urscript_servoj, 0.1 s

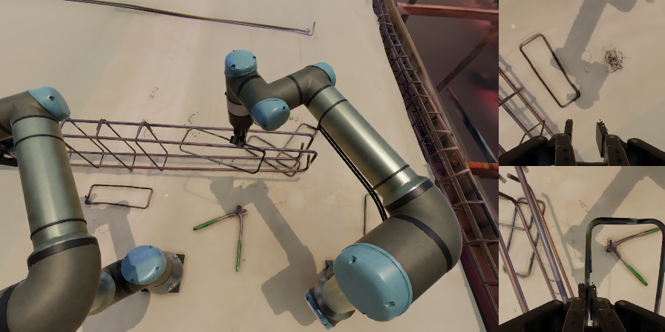R joints 123 -84 78 -86 -89 -36, 374 61 355, 0 2 -100, -94 33 1, 6. L joints 119 -105 97 -86 -83 -24, 263 686 380, -1 14 -99, -81 58 9, 30. Camera -108 21 1030, 50 1 -86, 4 -100 1
servoj([2.1507, -1.4643, 1.3694, -1.4938, -1.5575, -0.6366]) # right
rq_move(237) # right
servoj([2.0823, -1.8413, 1.6893, -1.4982, -1.4535, -0.4109]) # left
rq_move(167) # left

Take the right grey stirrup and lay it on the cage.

rq_move(255) # right
servoj([2.1073, -1.8460, 1.6119, -1.4137, -1.4543, -0.3418]) # left
rq_move(168) # left
